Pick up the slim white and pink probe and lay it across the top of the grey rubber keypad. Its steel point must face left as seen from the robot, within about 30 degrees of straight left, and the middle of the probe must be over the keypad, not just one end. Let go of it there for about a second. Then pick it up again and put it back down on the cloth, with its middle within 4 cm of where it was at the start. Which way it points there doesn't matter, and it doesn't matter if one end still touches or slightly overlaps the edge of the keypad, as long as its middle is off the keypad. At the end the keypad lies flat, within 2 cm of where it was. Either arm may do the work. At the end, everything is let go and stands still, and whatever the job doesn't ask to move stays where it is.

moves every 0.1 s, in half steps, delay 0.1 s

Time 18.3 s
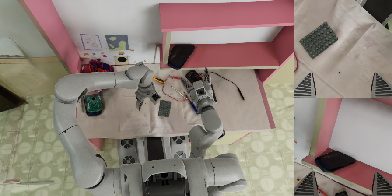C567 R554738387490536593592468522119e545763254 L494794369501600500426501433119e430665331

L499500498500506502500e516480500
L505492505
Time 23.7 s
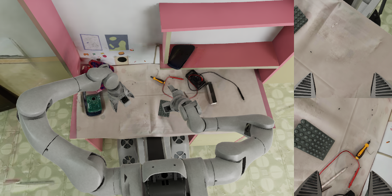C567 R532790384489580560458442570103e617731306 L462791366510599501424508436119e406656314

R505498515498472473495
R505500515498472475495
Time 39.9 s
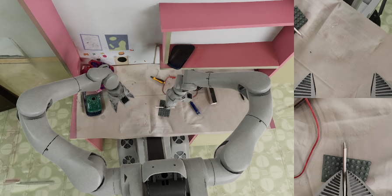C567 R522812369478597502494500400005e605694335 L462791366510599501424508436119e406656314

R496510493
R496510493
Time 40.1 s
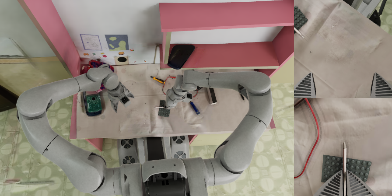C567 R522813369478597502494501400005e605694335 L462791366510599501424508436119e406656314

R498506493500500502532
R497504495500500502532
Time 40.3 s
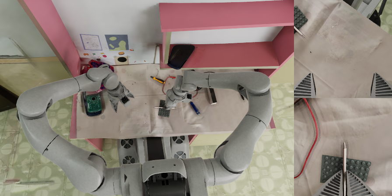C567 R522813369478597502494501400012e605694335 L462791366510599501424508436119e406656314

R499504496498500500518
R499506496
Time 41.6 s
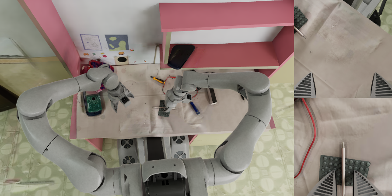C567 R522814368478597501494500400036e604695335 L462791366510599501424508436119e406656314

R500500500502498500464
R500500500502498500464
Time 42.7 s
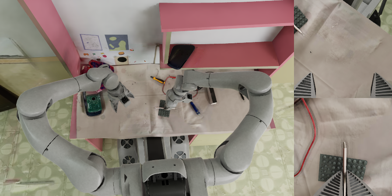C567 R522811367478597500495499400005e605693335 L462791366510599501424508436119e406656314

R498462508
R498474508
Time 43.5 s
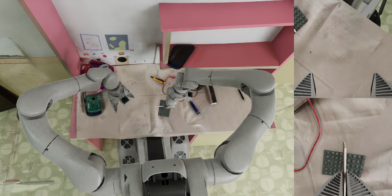C567 R522805368477597501495500400005e606690335 L462791366510599501424508436119e406656314

hold
R505498512500506500506
R514500520500510500500
R520502527500514500500
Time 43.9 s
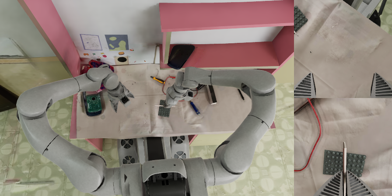C567 R522805369477597501493500400005e606690335 L462791366510599501424508436119e406656314

R514502518500510500500
R514502518500510500500
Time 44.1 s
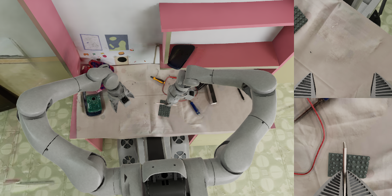C567 R524805372477597502488500401005e606690334 L462791366510599501424508436119e406656314

R518504521500512500500
R521504526500514500500
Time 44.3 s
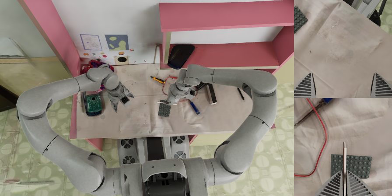C567 R525805373477597503485500401005e607690334 L462791366510599501424508436119e406656314

R519504525500514500500
R519504525500514500500
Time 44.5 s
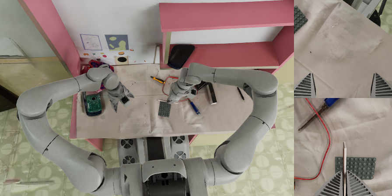C567 R527805376477597504480500402005e607691334 L462791366510599501424508436119e406656314

R519504523500514500500
R521504524500514498500
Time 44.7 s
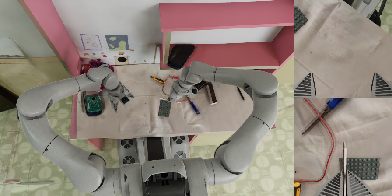C567 R529805378477597505476500403005e608691333 L462791366510599501424508436119e406656314

R521506526500514498500
R519506525500514500500
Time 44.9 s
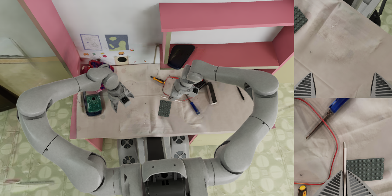C567 R531805381478597507471500404005e608691333 L462791366510599501424508436119e406656314

R519506523500514500500
R521506524500514500500
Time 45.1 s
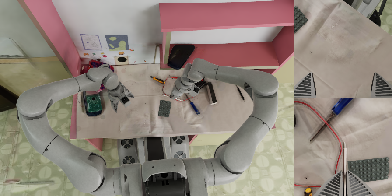C567 R532805383478597508466500406005e608692333 L462791366510599501424508436119e406656314

R519506523500514500500
R519508523500514500500
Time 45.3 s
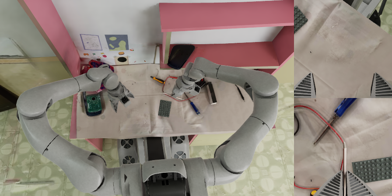C567 R534805386479597509462500408005e608692333 L462791366510599501424508436119e406656314

R520510521500514500500
R518512519500514498500
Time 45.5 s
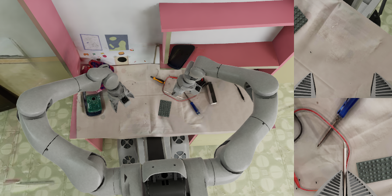C567 R536806388479597510458500409005e608693333 L462791366510599501424508436119e406656314

R516510518500514498500
R515510516500512500500
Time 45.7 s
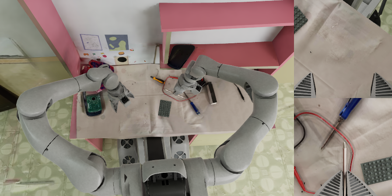C567 R537806390480597511453500412005e608694333 L462791366510599501424508436119e406656314

R513510513500510500500
R508508508500506500500
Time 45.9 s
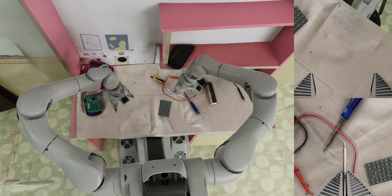C567 R539807392480597512450500414005e608694333 L462791366510599501424508436119e406656314

R506508508500506500500
R506512508500506500500
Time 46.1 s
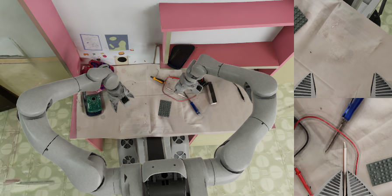C567 R539807393480597512448500415005e608695333 L462791366510599501424508436119e406656314

R506514508500506500500
R502512507500506500500
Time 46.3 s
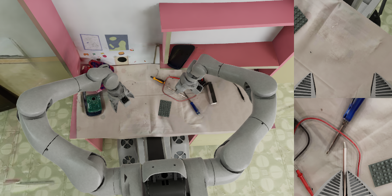C567 R540808393481597513446500416005e608695333 L462791366510599501424508436119e406656314

R500510508
R501510506500504500500
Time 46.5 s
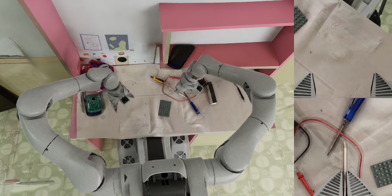C567 R541809394481597513444500417005e608696333 L462791366510599501424508436119e406656314

R501510506
R499508504500504500500
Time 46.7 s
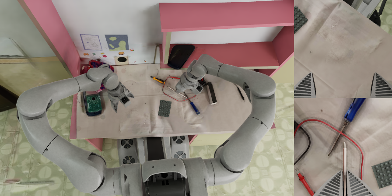C567 R541810394482597513443500418005e608696333 L462791366510599501424508436119e406656314

R499508504
R500508502
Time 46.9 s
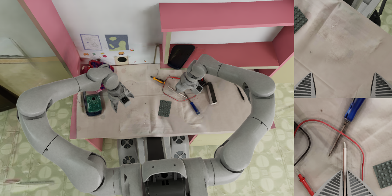C567 R541810395482597513442500418005e607697333 L462791366510599501424508436119e406656314

R498510501
R498510501
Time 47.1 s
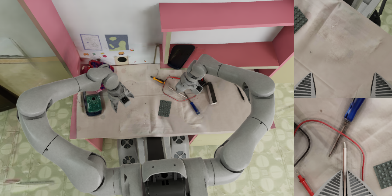C567 R541811395482597513442500419005e607697333 L462791366510599501424508436119e406656314

R500510502
R500508502
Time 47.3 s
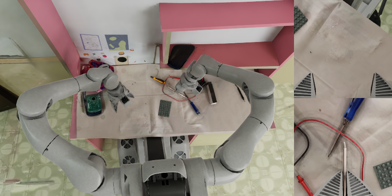C567 R541811395482597513442500419005e607697333 L462791366510599501424508436119e406656314

R501510502
R501510502
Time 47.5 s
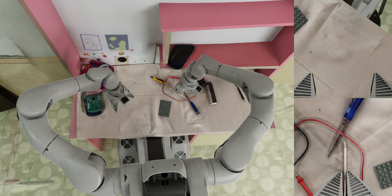C567 R541812395481597513442500419005e607698333 L462791366510599501424508436119e406656314

R501510502
R501510502
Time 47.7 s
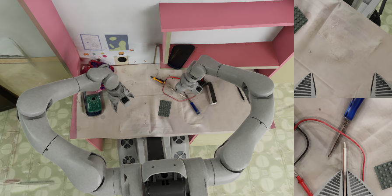C567 R541812395481597513442500419005e607698333 L462791366510599501424508436119e406656314

R502512500
R502512499
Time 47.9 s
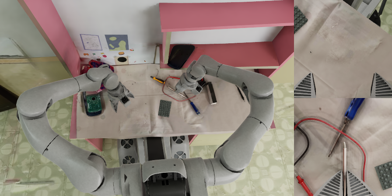C567 R541812395481597513442500419005e607698333 L462791366510599501424508436119e406656314

R502512499
R502510499
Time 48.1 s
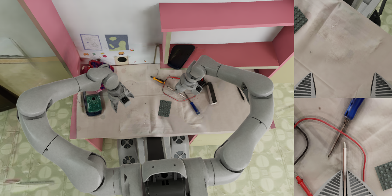C567 R541813395481597513442500419005e607698333 L462791366510599501424508436119e406656314

R502510499
R502508499
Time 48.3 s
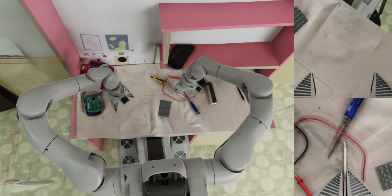C567 R541813395481597513442500419005e607698333 L462791366510599501424508436119e406656314

R504508501
R504508501
R502508499
R500506498
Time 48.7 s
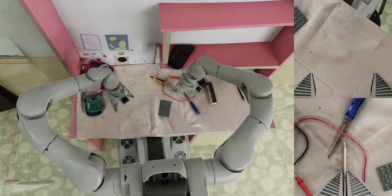C567 R541814395481597514442500419005e607699333 L462791366510599501424508436119e406656314

hold
hold
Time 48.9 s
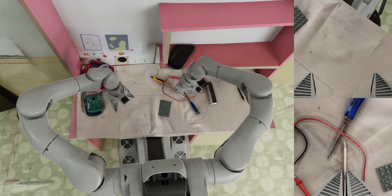C567 R541814395481597513442500419005e607699333 L462791366510599501424508436119e406656314

hold
R502500500500500500516
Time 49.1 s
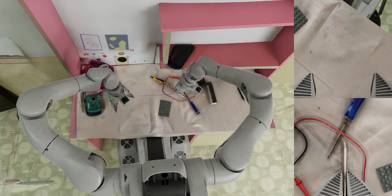C567 R541814395482597513442500418005e606699333 L462791366510599501424508436119e406656314

R502498500500500500516
R500486498500500500510
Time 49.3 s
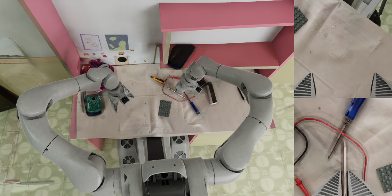C567 R541814395482597513442500418015e607699333 L462791366510599501424508436119e406656314

R501474496
R500476498
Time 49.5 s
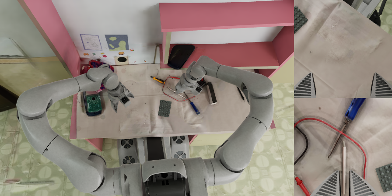C567 R541813395482597513442500418020e607698333 L462791366510599501424508436119e406656314

R501476496500500500526
R500470490500500502526
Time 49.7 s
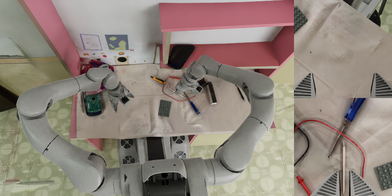C567 R541811394482597513443500418026e607697333 L462791366510599501424508436119e406656314

R501466488500500502513
R500466490
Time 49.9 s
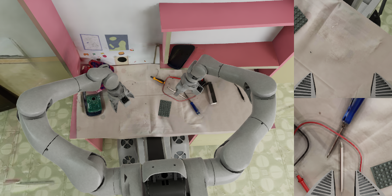C567 R542809393482597513443500418044e608696332 L462791366510599501424508436119e406656314

R498466491
R498466489
